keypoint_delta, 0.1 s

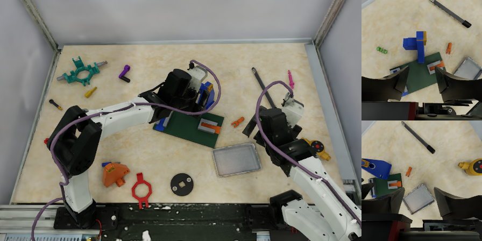R 234 827 412, 17 66 73, 87 25 -43, 86. L 18 844 539, 54 61 58, 77 -7 -64, 75. Camera 953, -3 87 49, 100 4 0

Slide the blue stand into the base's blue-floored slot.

R500500500 L510526513477500520525496480
